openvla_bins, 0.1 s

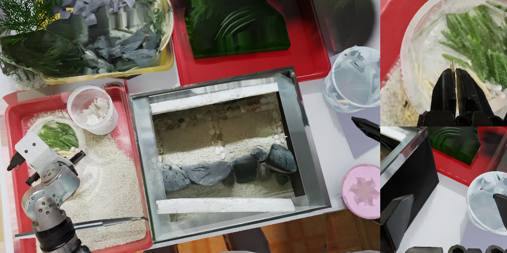R 319 -37 645, -55 -44 71, 76 -62 20, 81. L -301 71 822, -39 -20 90, 73 -66 17, 3. Camera 843, 0 -22 -98

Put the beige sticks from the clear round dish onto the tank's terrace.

128 128 128 128 128 128 255 126 124 123 132 126 137 0
